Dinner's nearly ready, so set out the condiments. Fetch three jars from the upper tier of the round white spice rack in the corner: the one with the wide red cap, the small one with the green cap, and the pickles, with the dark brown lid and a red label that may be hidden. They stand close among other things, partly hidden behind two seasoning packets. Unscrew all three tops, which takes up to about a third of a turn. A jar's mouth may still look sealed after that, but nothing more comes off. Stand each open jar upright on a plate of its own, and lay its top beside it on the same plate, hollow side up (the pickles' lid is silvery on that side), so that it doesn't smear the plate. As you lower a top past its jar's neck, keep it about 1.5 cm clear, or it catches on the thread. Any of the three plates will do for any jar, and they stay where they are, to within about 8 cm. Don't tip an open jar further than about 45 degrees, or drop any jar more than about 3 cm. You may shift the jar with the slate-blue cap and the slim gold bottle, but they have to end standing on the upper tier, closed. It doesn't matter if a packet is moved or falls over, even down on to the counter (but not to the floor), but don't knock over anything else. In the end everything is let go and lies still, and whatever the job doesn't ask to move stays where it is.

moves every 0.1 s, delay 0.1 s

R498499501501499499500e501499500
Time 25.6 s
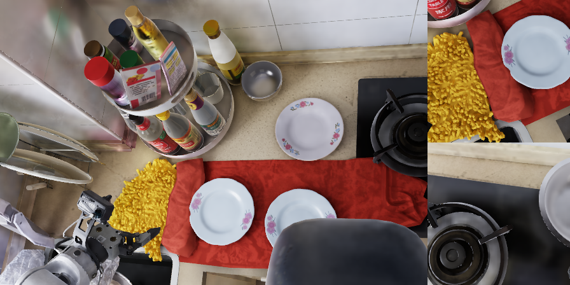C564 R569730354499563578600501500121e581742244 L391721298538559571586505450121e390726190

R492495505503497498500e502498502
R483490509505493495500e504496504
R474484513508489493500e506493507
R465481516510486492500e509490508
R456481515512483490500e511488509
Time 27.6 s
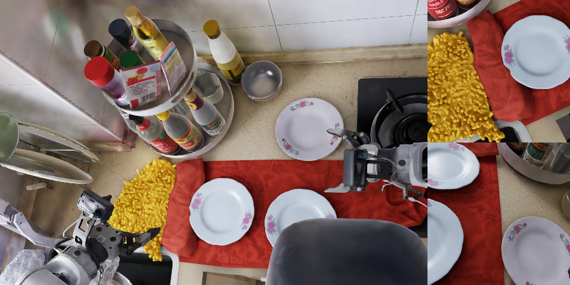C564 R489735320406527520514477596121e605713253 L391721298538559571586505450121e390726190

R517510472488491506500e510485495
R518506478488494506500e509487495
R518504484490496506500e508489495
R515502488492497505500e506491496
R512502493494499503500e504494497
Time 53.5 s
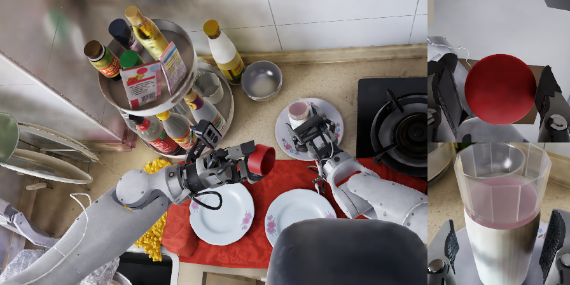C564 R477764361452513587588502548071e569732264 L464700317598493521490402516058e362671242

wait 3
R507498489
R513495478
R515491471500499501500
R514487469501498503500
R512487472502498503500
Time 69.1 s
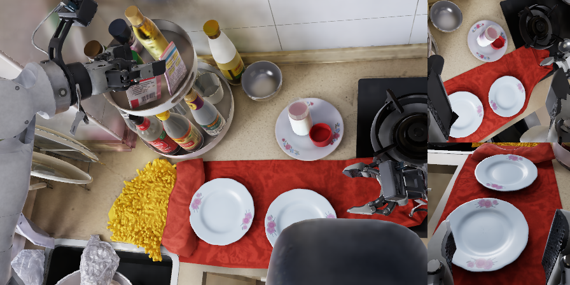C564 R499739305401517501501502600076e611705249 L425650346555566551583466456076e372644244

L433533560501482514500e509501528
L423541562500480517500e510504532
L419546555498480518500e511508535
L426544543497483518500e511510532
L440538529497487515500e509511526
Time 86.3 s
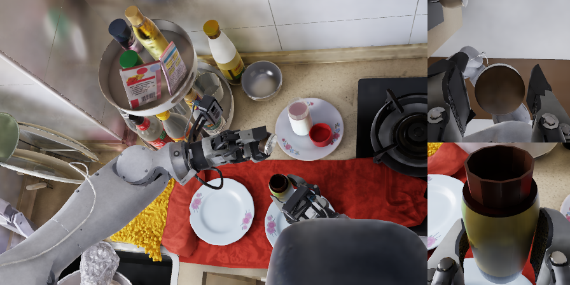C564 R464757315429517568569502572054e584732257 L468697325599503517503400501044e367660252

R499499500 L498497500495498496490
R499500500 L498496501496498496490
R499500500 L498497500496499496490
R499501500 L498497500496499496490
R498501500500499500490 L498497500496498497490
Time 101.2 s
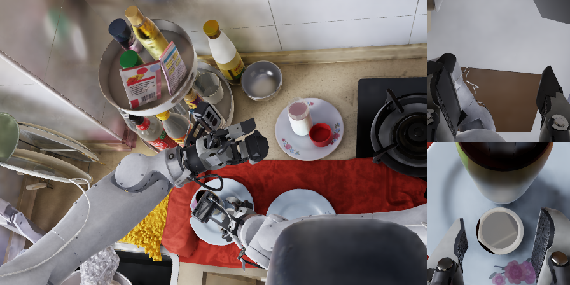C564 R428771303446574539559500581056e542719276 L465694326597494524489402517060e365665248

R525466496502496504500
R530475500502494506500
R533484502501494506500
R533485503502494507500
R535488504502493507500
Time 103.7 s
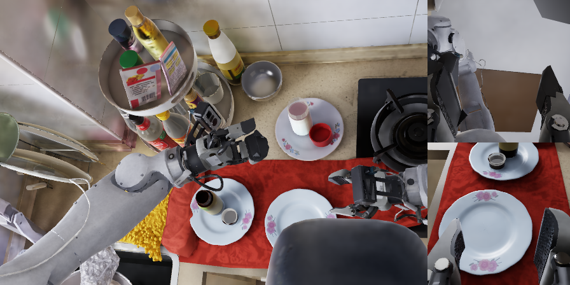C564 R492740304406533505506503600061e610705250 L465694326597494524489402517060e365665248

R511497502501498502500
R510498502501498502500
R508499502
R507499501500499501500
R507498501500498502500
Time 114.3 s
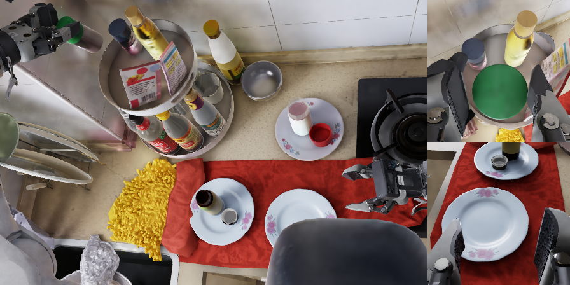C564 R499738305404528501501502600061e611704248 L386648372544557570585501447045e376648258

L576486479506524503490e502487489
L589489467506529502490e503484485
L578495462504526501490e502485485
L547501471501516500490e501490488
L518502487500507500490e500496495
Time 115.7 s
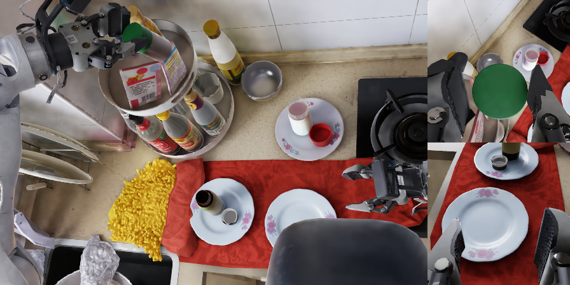C564 R499738305404528501501502600061e611704248 L425643356570551550553508416044e376641252

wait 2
L502502501e500500500
L509510504500501503490e502498502
L520522506499502506490e505497506
L531533508499505509490e508495509
L539543507500507510490e510495512
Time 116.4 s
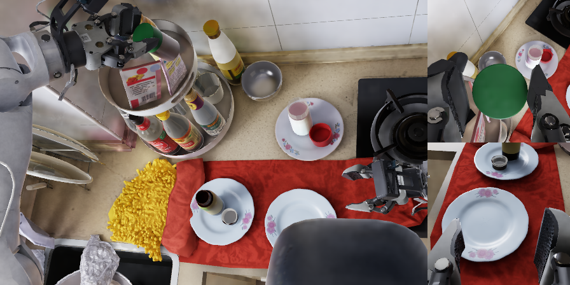C564 R499738305404528501501502600061e611704248 L430648358568554549552511415044e378641254

L546554504500509512490e512495514
L552563498499512513490e514495517
L556569490499516513490e517496520
L557575480498519512490e518497521
L557578468497522511490e518499521
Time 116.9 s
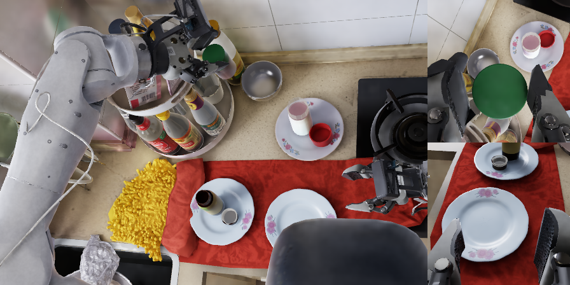C564 R499738305404528501501502600061e611704248 L455677357564568536529522407044e385639261

L555578456496524509490e519500521
L550575445495525507490e519501520
L543571436494526506490e518503519
L535563431492525504490e517504519
L527553430491523502490e516504517
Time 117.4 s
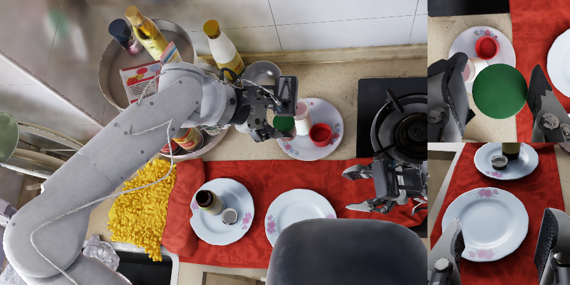C564 R499738305404528501501502600061e611704248 L480714331564577502483517403044e394639271

L519543434491521501490e515504514
L513533443492518501490e512504512
L508523456494513500490e509504509
L504512473496507500490e505502505
L501505489498503501490e502501502
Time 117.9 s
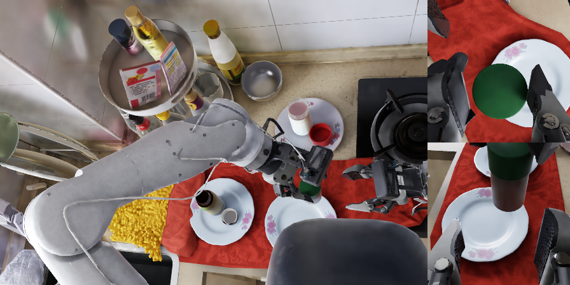C564 R499738305404528501501502600061e611704248 L487731303559576473454505411044e400641277

L500502496
hold
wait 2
R491510499
R483519499
R476520497
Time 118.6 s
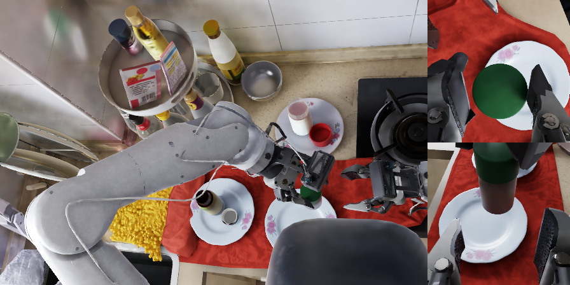C564 R497740305404528501502501600061e610705249 L487732301558576471452503412044e400641278

R476515497
R478511497
R483510498
R490506498
R491503499
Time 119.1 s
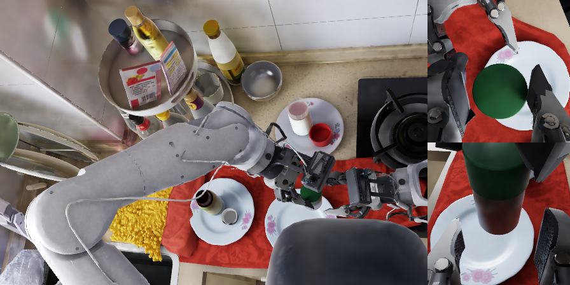C564 R487746304404528501501502600062e605710254 L487732301558576471452503412044e400641278

R490502500
R490502499
R492502499e496497507
R493502500e496497507
R493500501
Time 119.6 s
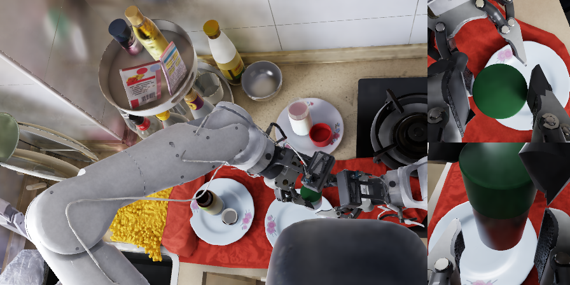C564 R483747304404528501501502600062e603711256 L487732301558576471452503412044e400641278

R492500501
R495500500500500500460
R498501500500500500460
R499501500500500500460
R499501500500500500460
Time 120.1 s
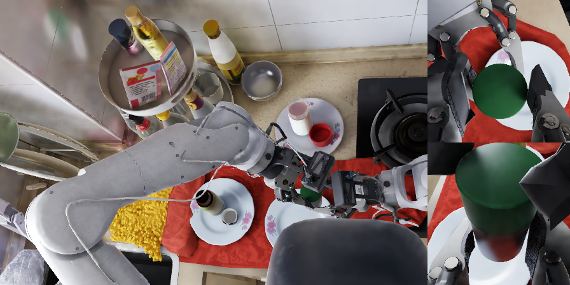C564 R481747304404528501501502600044e602711258 L487732301558576471452503412044e400641278

R500501500500500500460
R500501500500500500460
R499500502500503500490 L500499502500497499490
R499500504500507500490 L500499504500494499490
R499499506500513500490 L500498507499488499490
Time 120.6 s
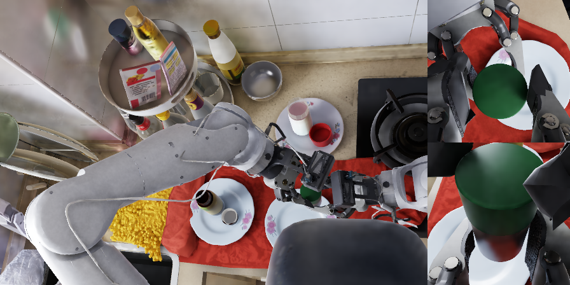C564 R480747305404528504505502600044e602711257 L487733302559576473454504411044e400641277

R498499508500517501490 L499498509499485500490e502486490
R498499507500518501490 L498498508500484500490e502485489
R499499507499518500490 L498498508500484500490
R499499506499517500490 L498498508499485500490
R498499507500518500490 L498498509499485500490
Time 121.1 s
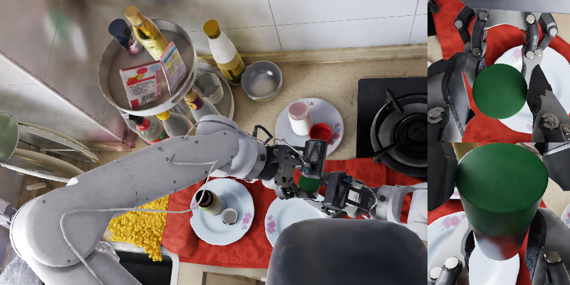C564 R480747310410528534536501593044e604714253 L487732307564576491481504402044e400636273

R498500507500518500490 L497498509500484500490
R497500506500517501490 L496497508500484500490
R497499507500517501490 L496496508499485500490
R497500507499518500490 L497496509499485500490
R497499505499515500490 L497498507500487500490
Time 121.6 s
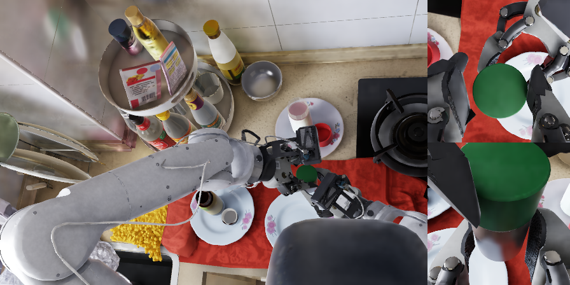C564 R480747315428528563566501575044e601720252 L486731314564576510510504401044e399632268

R496498503500511501490 L496500505500489500490
R497503501500506501490 L497495502499494500490
R497508499 L498491500
R499511500 L499487501
R499511500 L500486501
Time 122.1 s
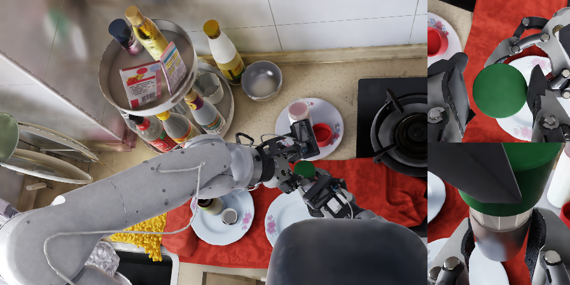C564 R479749316437528573576502565044e596725253 L485729315563576517522503403044e398630265

R498510497500499500490 L499486501500499499490
R496509495 L499487501499499498490
R495508494501498500490 L496489501493496495490
R495507493500497500490 L493491502489494492490
R495507493500497500490 L491491504488493490490
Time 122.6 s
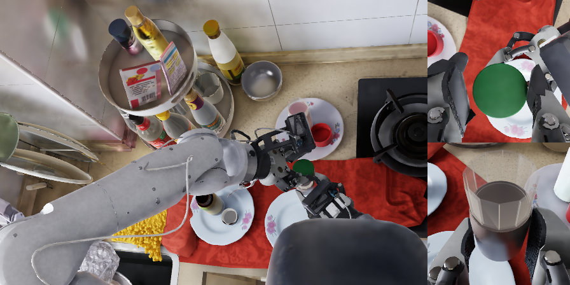C564 R478754314436528571574501567044e595727252 L485723315566574513525495403044e396629262

R495507494500497501490 L491492503486492489490
R495508493 L491493503486491489490
R495507493500498500490 L491493503486492490490
R494507493500497500490 L491493502485492490490
R494507493 L490492503486492489490
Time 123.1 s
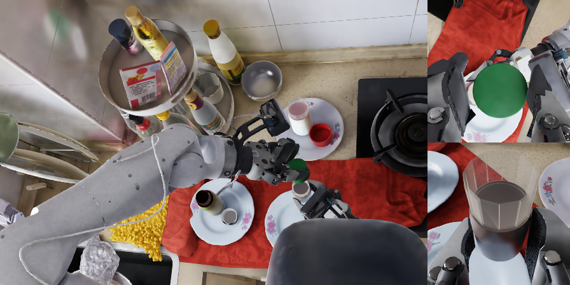C564 R475758311432528568571502570044e594728252 L481718315578562505533465412044e389634262

R495507494500498500490 L490493503486492489490
R495506493500497500490 L490493503486492489490
R496504495 L491493502486492489490e482517496
R497503496 L491493502485492490490e480520495
R498502497501499500490 L491491503485492489490
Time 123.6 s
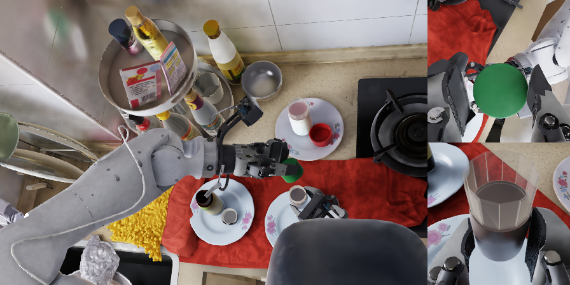C564 R473761308430528566569502572044e593729251 L477714316588547501535437431044e383640261

R498502498 L491491503486492489490
R498501498 L491493502486492489490
R498501498500499501490 L491493501486492489490e480522491
R499501499 L491493501486492489490e478526488
R499502499 L492490501486492488490
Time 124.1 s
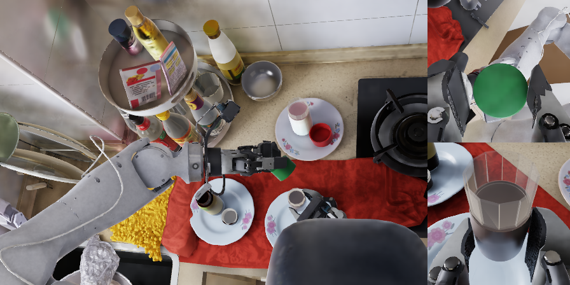C564 R472762307429527565568501573044e593730251 L473710317595530504529415455044e375648258

R498501498500499500490 L493491501486493489490
R498501498 L492493500487494490490
L494496500492496494490e489515490
R499500499 L495496501492496494490e490515490
R499500498 L496493500491495492490
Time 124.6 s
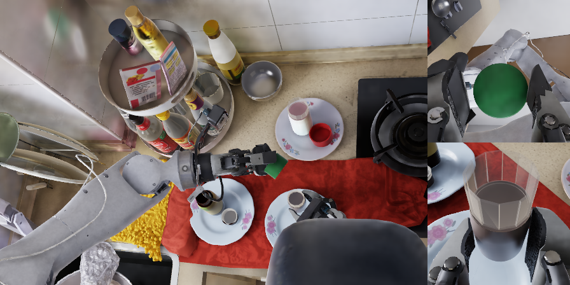C564 R472763306429528565568502574044e592730251 L469706317598516510518404477044e369656253

R499500498 L495495500491495493490
L496496500495497496490
R499499500500499500490 L497496500495497496490
R499500500 L496495500494497494490
R499500500 L496496500494497494490
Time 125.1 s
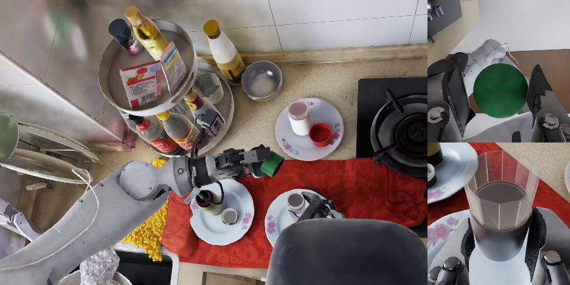C564 R472764306428528564567502574044e592730251 L468704317599508515509401491044e366660249

L496497501494497495490
L497497500495498497490
R499500499 L497497500496497497490
L497496500496497496490
L497496500495497495490
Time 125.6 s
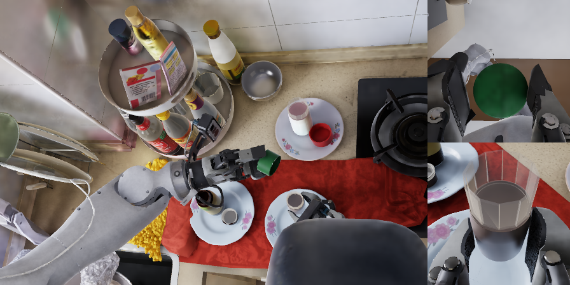C564 R471764306428528564567502574044e592730251 L466703317598503519503400501044e364664246

R499501499 L497496500495497496490
L497496500495498496490
R500501499500499500490 L497496501496498496490
R500501499 L497497501495497496490
R500502500 L497496500495497496490
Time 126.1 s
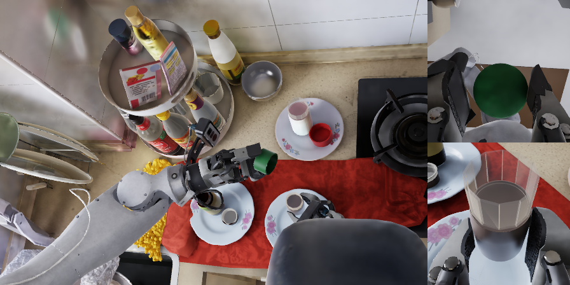C564 R471764305428527563566502575044e592730251 L465701318597498523496401510044e363667243

L497496500495498495490
R499501499 L497496500495497495490
R499501498 L498498500497498498490
R499501499
hold
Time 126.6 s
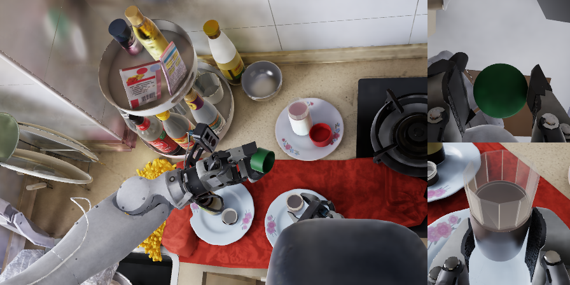C564 R471765305428528563566501575044e592731251 L463700318596495527490402517044e362667241

hold
hold
R493503491500496500490
R487506482500493500490
R491504487500495500490
R493507491500497500490
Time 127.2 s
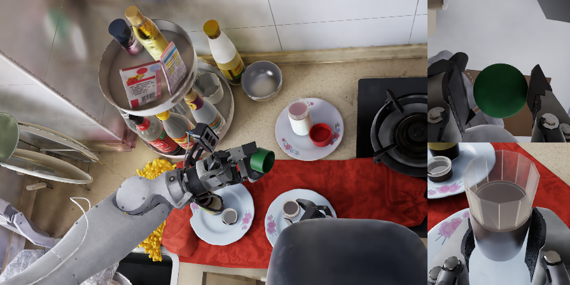C564 R468766301424527559562501578044e591731251 L463700318596495527490402517044e362667241

R493511492500497500490
R493513490499497500490
R496509493
R498508496
R499508499
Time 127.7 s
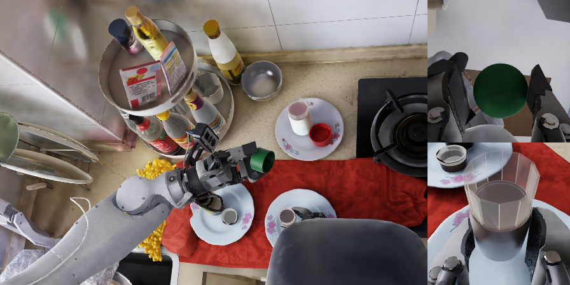C564 R465770298422527556559502581044e589733251 L463700318596495527490402517044e362667241

R499509500
R499508499
R500505499
R500505499
R500506499
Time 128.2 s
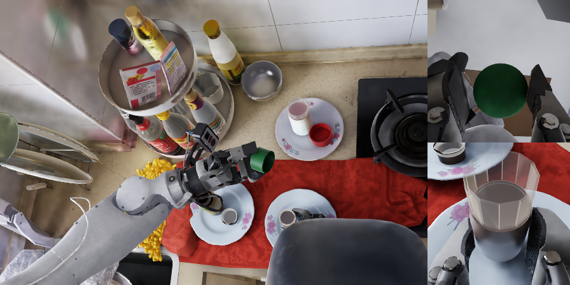C564 R465774298422527556559502581044e588734251 L463700318596495527490402517044e362667241

R500505499500499500515
R499502499500499500515
R500501500500500500513
hold
hold
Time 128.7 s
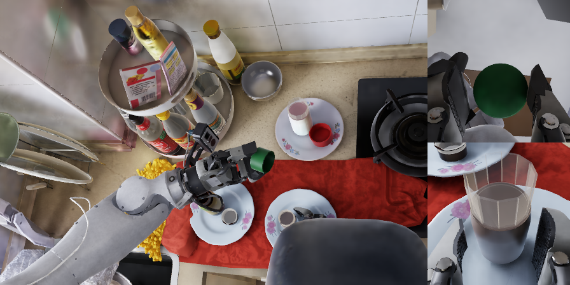C564 R465775298422527556558502581058e589734250 L463700318596495527490402517044e362667241

hold
R511497494
R521492487
R528480484501499502500
R530470485502499505500
R519456498504499511500
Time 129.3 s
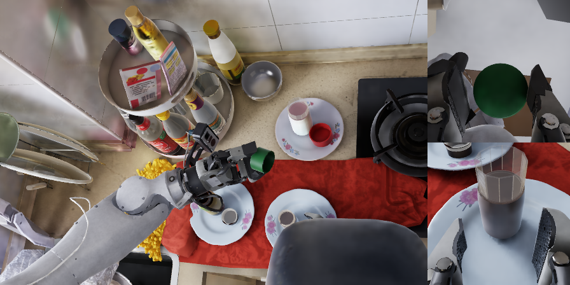C564 R473769293421525555558502582058e596731247 L463700318596495527490402517044e362667241

R507446509506499515500
R501440517508499517500
R500440516508498517500
R500441517507498517500
R499440516507498518500
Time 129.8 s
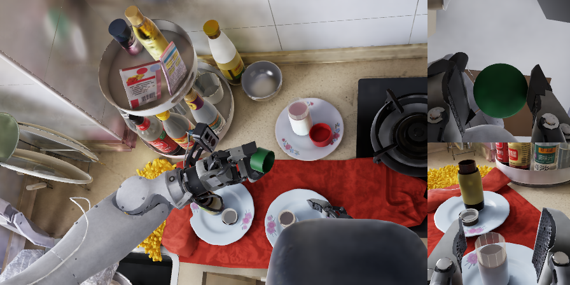C564 R476742297416495554553509584058e601726245 L463700318596495527490402517044e362667241

R497441516508498518500
R497443516508498518500
R496445516507498518500
R495446515507498518500
R496456512506499515505
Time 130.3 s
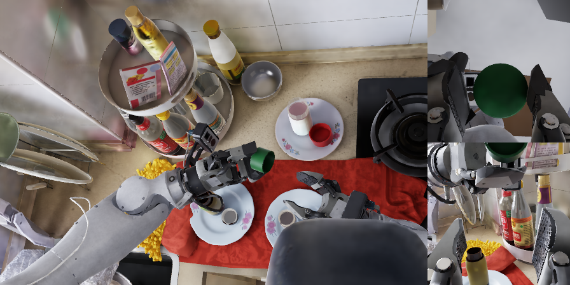C564 R474714305421461548546514588058e597728249 L463700318596495527490402517044e362667241

R496466510505499511505
R497482505503499506500
R499493502
hold
hold
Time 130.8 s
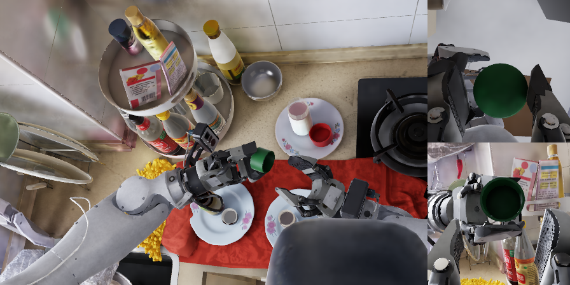C564 R473703308427449544543515589062e591729254 L463700318596495527490402517044e362667241

hold
R495495503
R489491507
R484487509
R482485510
R484485509
R486487508
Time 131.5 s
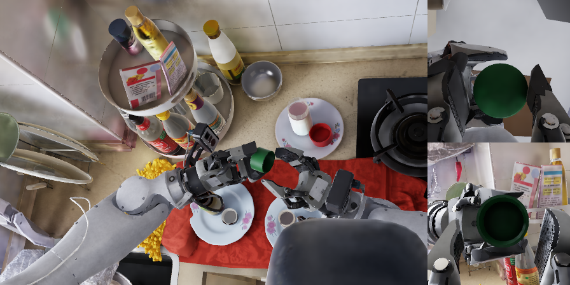C564 R466698312427449544543515589062e586729258 L463700318596495527490402517044e362667241

R492493505500500500460
R497497502500500500460
R499500501500500500460
R499499499500500500460
R499499499500500500460
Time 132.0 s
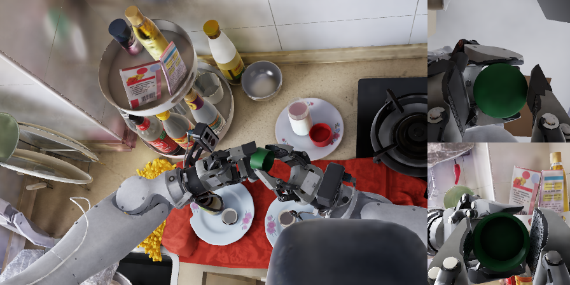C564 R464695314427448544543515589047e583729260 L463700318596495528490402517044e362667241

R499499499500500500460
hold
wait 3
L501500499500500500518
L500500499500500500519
L500500499500500500516
